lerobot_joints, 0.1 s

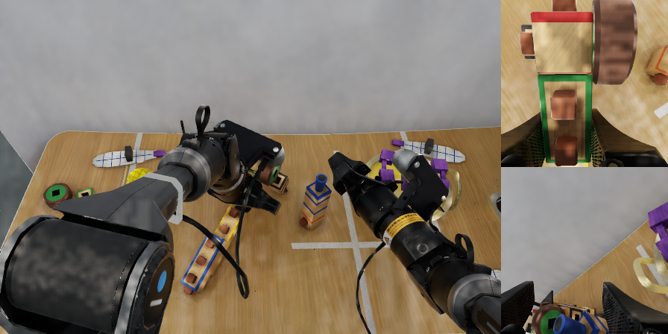R joints -12 72 -15 -44 -40 80, 320 -112 162, 91 29 -29, -4 -64 -77, 60. L joints -15 86 -50 -9 32 24, 324 60 81, 33 -19 -93, -51 -86 0, 31. Camera -51 43 661, 60 0 -80, 0 -100 0
{"right_j1.pos": -12.5, "right_j2.pos": 71.8, "right_j3.pos": -15.2, "right_j4.pos": -44.3, "right_j5.pos": -40.2, "right_j6.pos": 80.3, "right_grip.pos": 60, "left_j1.pos": -15.4, "left_j2.pos": 86.1, "left_j3.pos": -49.5, "left_j4.pos": -8.9, "left_j5.pos": 32.3, "left_j6.pos": 24.3, "left_grip.pos": 31}

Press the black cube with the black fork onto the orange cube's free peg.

{"right_j1.pos": -12.5, "right_j2.pos": 71.8, "right_j3.pos": -15.2, "right_j4.pos": -44.3, "right_j5.pos": -40.2, "right_j6.pos": 80.3, "right_grip.pos": 60, "left_j1.pos": -15.4, "left_j2.pos": 86.1, "left_j3.pos": -49.5, "left_j4.pos": -8.9, "left_j5.pos": 32.3, "left_j6.pos": 24.3, "left_grip.pos": 50}
